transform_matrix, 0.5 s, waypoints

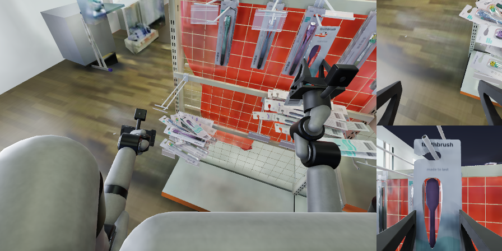R 525 -269 1063, 88 -10 46, -12 -99 1, 46. L 598 272 695, 75 12 -66, -3 -98 -21, 89. Base. Camera 62 60 1305, 69 0 -72, 1 -100 0
right matrix: -0.457 -0.119 0.882 0.525 0.060 -0.993 -0.103 -0.269 0.887 0.006 0.461 1.063; gripper: 0.046
left matrix: 0.665 -0.028 0.746 0.598 -0.173 -0.978 0.118 0.272 0.726 -0.208 -0.655 0.695; gripper: 0.089
base: 0.000 0.000 0.000

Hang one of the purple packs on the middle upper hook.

right matrix: -0.466 -0.171 0.868 0.609 0.077 -0.985 -0.152 -0.305 0.881 -0.004 0.472 1.057; gripper: 0.041
left matrix: 0.665 -0.028 0.746 0.598 -0.173 -0.978 0.117 0.272 0.726 -0.207 -0.656 0.695
base: 0.000 0.000 -0.001
